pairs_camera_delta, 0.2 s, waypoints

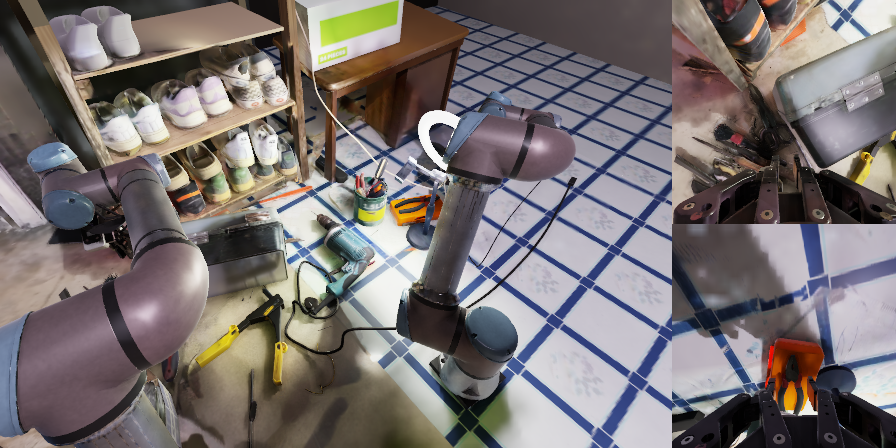R 394 -164 1301, -42 75 52, 40 66 -63, 42. L -545 76 940, 7 68 73, 98 8 -18, 21. Camera 961, 0 -69 -72

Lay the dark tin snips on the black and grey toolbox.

R: position x=+0 y=+0 z=+0 | L: position x=-59 y=+61 z=+42 rotation rx=+6.4 ry=-5.8 rz=-12.9 grip=+1
